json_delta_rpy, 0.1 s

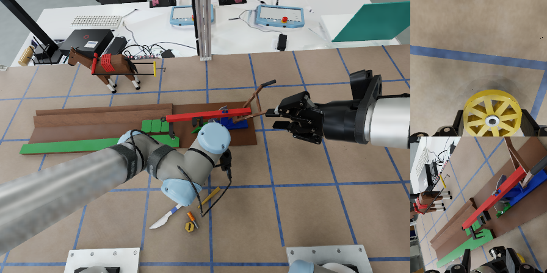R 428 -171 321, 44 62 -65, -35 -55 -76, 43. L 372 57 31, -3 25 -97, -99 -12 0, 65. Camera 219 -14 696, 41 3 -91, -2 -100 -5

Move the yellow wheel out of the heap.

{"left": {"position": {"x": -0.1, "y": 0.0, "z": -1.1}, "grip": 0.29}}
